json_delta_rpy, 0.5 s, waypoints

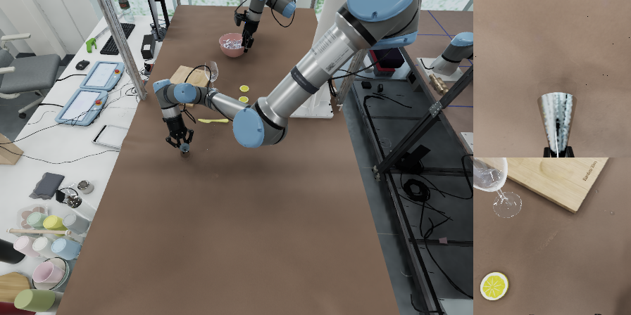R 382 -244 191, 25 6 -97, 24 -97 0, 60. L 644 442 86, -24 46 -86, -88 -48 -1, 18. Camera 373 1104 1015, 2 -56 -83, -100 -4 0

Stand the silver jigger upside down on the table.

{"right": {"position": {"x": 0.1, "y": 0.0, "z": 0.1}, "grip": 0.69}, "left": {"position": {"x": -3.4, "y": -3.5, "z": -15.1}, "rotation": {"roll": 21.0, "pitch": 12.2, "yaw": -7.1}, "grip": 0.00}}
